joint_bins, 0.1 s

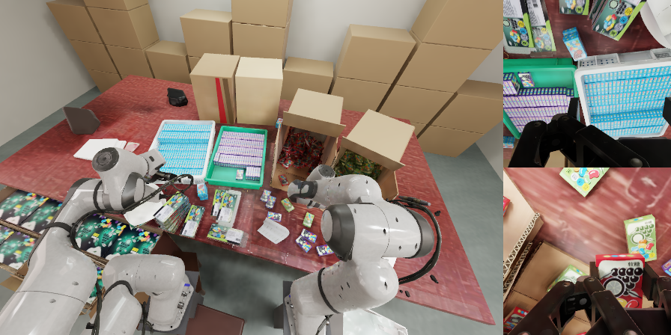R joints 14 -1 -14 -151 9 163 -28, 485 -306 131, 22 5 -97, -31 95 -2, 46. L joints 3 -62 7 -161 4 127 7, 353 360 394, 47 2 -88, 2 100 3, 88. Camera -114 -45 1078, 64 4 -77, 9 -100 2

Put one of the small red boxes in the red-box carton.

129 132 128 133 126 128 134 16 128 128 128 128 128 128 128 254
